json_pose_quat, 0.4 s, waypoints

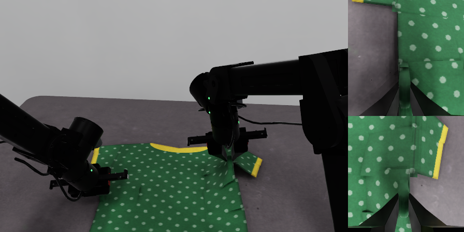R 411 -121 85, 38 -15 -91, -1 -99 16, 11. L 340 169 22, 54 -17 -82, -1 -98 19, 12. Camera -309 -53 564, 88 8 -46, 9 -100 0
{"right": {"position": [0.411, -0.121, 0.085], "rotation": [0.080, 0.978, 0.011, 0.192], "gripper": 0.011}, "left": {"position": [0.340, 0.169, 0.022], "rotation": [0.094, 0.955, 0.025, 0.282], "gripper": 0.012}}

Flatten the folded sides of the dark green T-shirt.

{"right": {"position": [0.407, -0.041, 0.096], "rotation": [0.199, 0.960, 0.034, 0.193], "gripper": 0.000}, "left": {"position": [0.340, 0.170, 0.023], "rotation": [0.239, 0.930, 0.068, 0.271], "gripper": 0.000}}
